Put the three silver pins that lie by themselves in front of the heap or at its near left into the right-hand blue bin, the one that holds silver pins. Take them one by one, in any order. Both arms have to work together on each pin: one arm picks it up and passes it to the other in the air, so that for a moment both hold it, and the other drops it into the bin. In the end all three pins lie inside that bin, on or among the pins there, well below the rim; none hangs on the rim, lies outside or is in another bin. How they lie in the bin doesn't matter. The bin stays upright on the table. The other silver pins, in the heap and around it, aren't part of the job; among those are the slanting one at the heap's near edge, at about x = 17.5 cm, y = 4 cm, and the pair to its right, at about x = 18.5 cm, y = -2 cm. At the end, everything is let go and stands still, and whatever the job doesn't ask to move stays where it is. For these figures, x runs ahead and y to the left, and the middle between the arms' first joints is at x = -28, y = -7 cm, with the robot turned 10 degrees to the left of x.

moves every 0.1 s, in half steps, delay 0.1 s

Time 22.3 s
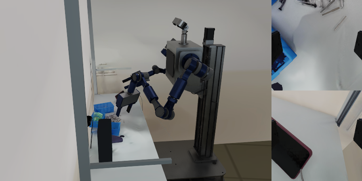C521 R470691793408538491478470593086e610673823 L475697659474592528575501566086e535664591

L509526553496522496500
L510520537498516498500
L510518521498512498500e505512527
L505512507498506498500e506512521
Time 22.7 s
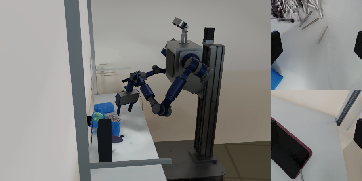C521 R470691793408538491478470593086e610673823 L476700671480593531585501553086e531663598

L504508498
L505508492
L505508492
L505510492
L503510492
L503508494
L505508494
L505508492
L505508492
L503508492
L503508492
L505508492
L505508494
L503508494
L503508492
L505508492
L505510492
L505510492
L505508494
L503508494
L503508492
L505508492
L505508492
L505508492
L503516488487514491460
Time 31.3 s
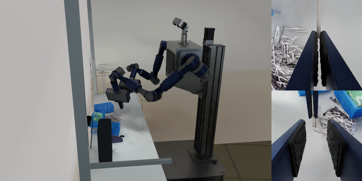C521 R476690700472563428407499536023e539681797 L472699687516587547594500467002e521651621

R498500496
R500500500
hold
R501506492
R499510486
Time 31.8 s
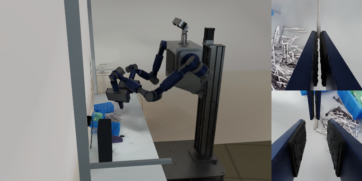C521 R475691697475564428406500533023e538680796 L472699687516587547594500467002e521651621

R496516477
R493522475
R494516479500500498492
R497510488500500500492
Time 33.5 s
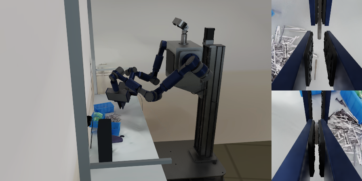C521 R474696692475565428405500532002e537680792 L472699687516587547595500468011e521651621

R470466541508500499499 L496506483492502503500
R446464551513500495499 L492514477481504508500
R422470552513502495499 L491522475469506513500
R402478552514500497499 L491528473460506514500
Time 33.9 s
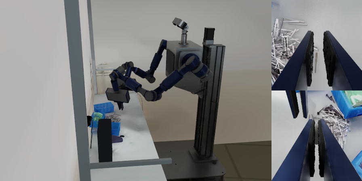C521 R469690699477569431405500532002e530676793 L471700684514590542594501466010e521650620

R391496547515500495499 L491532475458506516500
R387512543515502495499 L491534475458506518500
R398540534513502495499 L494536479466506515500
R413560525513500495499 L497536486477504510500
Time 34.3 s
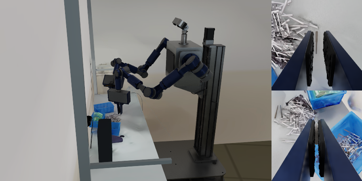C521 R444691710480577440406500533002e513663792 L469707679502600509592501461010e519647626

R440572514510500497499 L498532496489502505500
R465580506506500497499 L500528500
R484564500 L500522498
R494544499 L500516498e511512513
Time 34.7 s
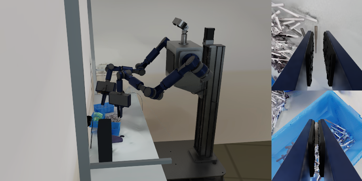C521 R433707714482582446405501533002e509658789 L469714677499600501592501461010e520648629

R498522500 L500508500e509508513
R498504500
hold
hold
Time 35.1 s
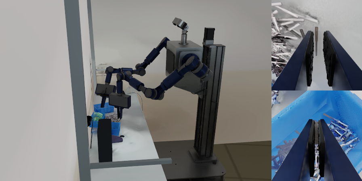C521 R432711713482582446405501533002e509658788 L468715677499600501592502461010e522650630

hold
R500500500500500500521 L500504500
R500500500500500500521 L500508500
R500500500500500500509 L500508500
L500506502
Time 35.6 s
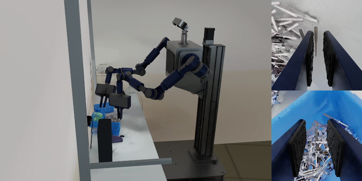C521 R432711713482582446405501533022e509658788 L469716677499600501592501461010e522650630

L500506502500502500500
L500508500
L500508500
L500504500
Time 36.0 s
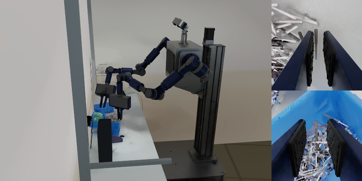C521 R432711713482582446405501533022e509658788 L469718677499600501592501460010e522650630

L500506502500502500500e505504513
L500508502e507504513
L500508500
L500504500
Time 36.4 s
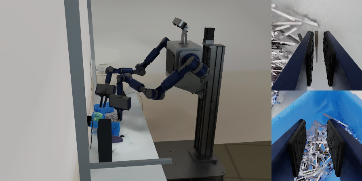C521 R432711713482582446405501533022e509658788 L469719677499600501591501459010e523651631

L500504500
L500506500
L500508500
L500506500
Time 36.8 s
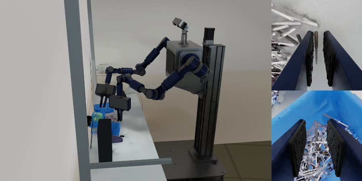C521 R432711713482582446405501533022e509658788 L469720677499600501591501459010e523651631

L500500500
hold
L500500500
L502498500
L502496498
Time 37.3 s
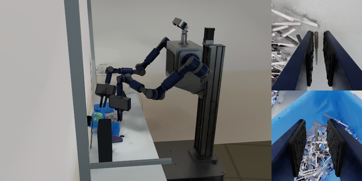C521 R432711713482582446405501533022e509658788 L468720677499600501591501459010e523651631

hold
hold
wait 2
L502502498
L506502497
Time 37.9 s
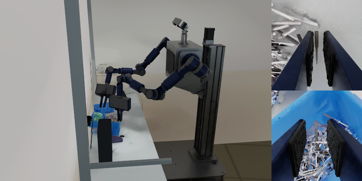C521 R432711713482582446405501533022e509658788 L468720677499600501591502459010e523652631

L506500497
L506500497
L506500497
L505502494
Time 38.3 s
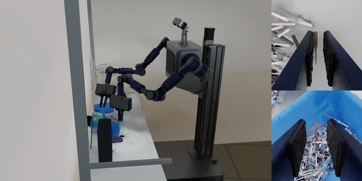C521 R432711713482582446405501533022e509658788 L470720677499600501591502459010e524653630

L497502490
L491500487
L490498483
L488500477
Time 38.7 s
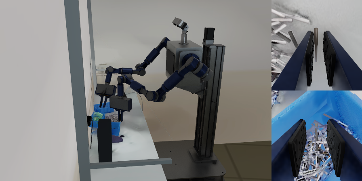C521 R432711713482582446405501533022e509658788 L470720675499600502591502459010e524654629

L490500479
L492500481
L493500487
L497500492
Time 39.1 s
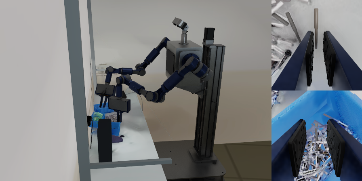C521 R432711713482582446405501533022e509658788 L468720671499600502591501459010e523654626

L498500496
hold
hold
hold
R502484502 L498500500500500500490
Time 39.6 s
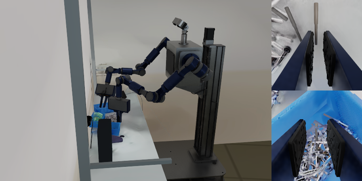C521 R432711713482582446405501533022e509658788 L468720670499600502591501459010e523654626

R506466505 L498502502500500500490
R520442504498500502500 L498500500
R534430504496500502500
R561434498492500503500 L500488500
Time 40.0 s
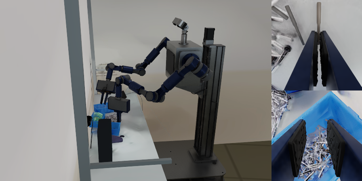C521 R434701714481581445406500533022e510659790 L467720670499600501591501459002e523653626

R581436494487500505500 L500478502
R596452484487498505500 L502464516509498495499
R607464477487500505500 L507452529519496492499
R608482469485500505500 L512444543531494487499
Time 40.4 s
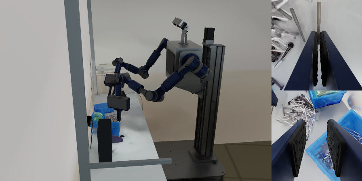C521 R452688711478575438406500533022e518667795 L468715671502600505592501460002e522652626

R604496463485498507500 L515444552540494484499
R587510455485500505500 L515444554542494484499
R569520451487500505500 L513448552542492484499
R538522460492500503500 L510462539533494487499
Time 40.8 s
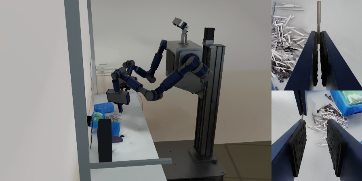C521 R472688703476567430406500533022e532677796 L471703682512593534594501465002e522651625

R518520466494500501500 L507472527523496490499
R506510483 L505486515513498495499
R503502494 L502496504
hold
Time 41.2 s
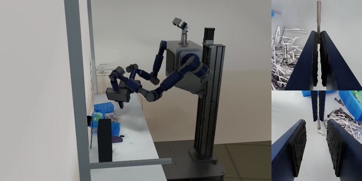C521 R476691697475564427405500533022e539681794 L472698687516587547595500468002e522652624

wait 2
R496506496
R493512491
R490518485
R490522479
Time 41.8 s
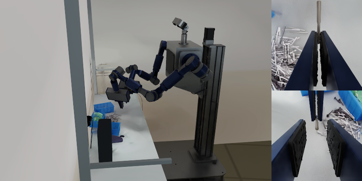C521 R475692696475564428406500533022e539681794 L472698687516587547595501467002e522652624

R494516481500500500492
R495510487500500500492
R497504494500500500484
R500500498500500500486
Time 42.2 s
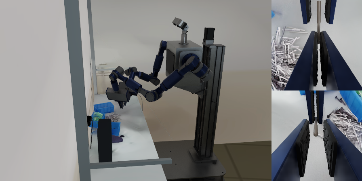C521 R474696692475564428406501533009e539681791 L472698687516587548595501467002e522652624

hold
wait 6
L500500500500500500514
L500500500500500500508
R499490514502500498499 L497500492
